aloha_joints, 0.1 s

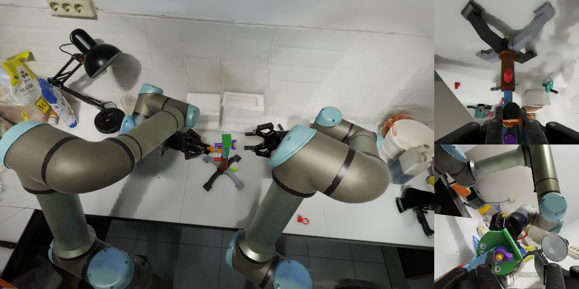R joints 60 -67 100 -33 -36 -59, 467 -134 252, -10 99 1, 51 4 86, 53. L joints 70 -71 97 27 -219 -132, 451 22 205, 9 -85 -51, 99 10 0, 22. Camera -96 -38 1053, 56 2 -83, 6 -100 2
[1.218, -1.240, 1.701, 0.478, -3.828, -2.310, 0.25, 1.042, -1.166, 1.742, -0.573, -0.634, -1.035, 0.60]

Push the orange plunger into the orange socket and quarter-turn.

[1.210, -1.247, 1.699, 0.495, -3.848, -2.303, 0.00, 1.042, -1.166, 1.742, -0.573, -0.634, -1.035, 0.60]
